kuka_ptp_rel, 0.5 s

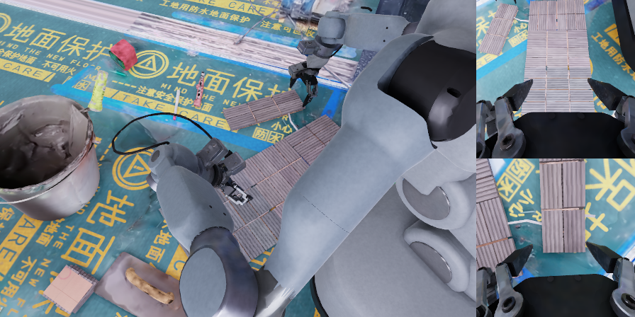R joints -27 78 -1 39 -37 -12 -62, 536 -145 35, 6 29 -95, 98 -21 0, 101. L joints 77 -32 -18 -92 0 -6 65, 280 278 169, 0 -57 -82, -100 0 0, 101. Camera -135 568 1054, 46 -31 -83, -56 -83 0

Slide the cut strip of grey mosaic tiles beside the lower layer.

R: PTP_REL {A1 2.93, A2 2.12, A3 0.22, A4 -6.84, A5 0.34, A6 2.22, A7 2.15}
